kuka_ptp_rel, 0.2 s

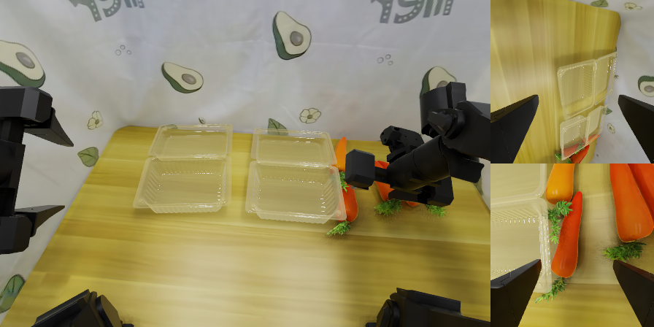R joints -13 72 49 -51 -13 -2, 251 -252 92, 30 15 -94, -15 -97 -20, 78. L joints 33 54 69 -82 22 -57, 181 268 237, 51 -12 -85, 85 -5 52, 86. Camera -48 6 530, 64 0 -76, 0 -100 0

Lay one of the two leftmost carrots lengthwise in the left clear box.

R: PTP_REL {A1 -0.07, A2 -0.64, A3 -0.62, A4 -0.03, A5 -0.87, A6 0.19}
R: GRIP(78.0)
L: GRIP(86.0)
